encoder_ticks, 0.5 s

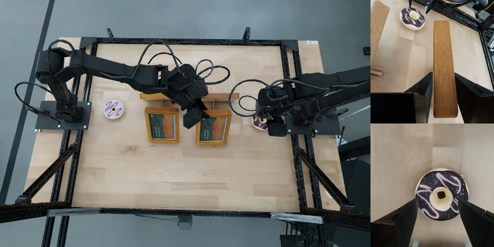R joints 6 55 31 -57 -1 4, -14 -305 66, -3 16 -99, 100 0 -3, 45. L joints 3 109 77 -8 18 -19, -33 -67 153, -28 -74 -61, -90 -2 44, 21. Camera -299 -6 884, 30 1 -95, 2 -100 -1
2112,2674,2401,1405,2038,2098,45,2085,3283,2929,1952,2252,1832,21

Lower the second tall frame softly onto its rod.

2105,2669,2397,1397,2053,2088,46,2114,3290,2914,1983,2304,1814,0
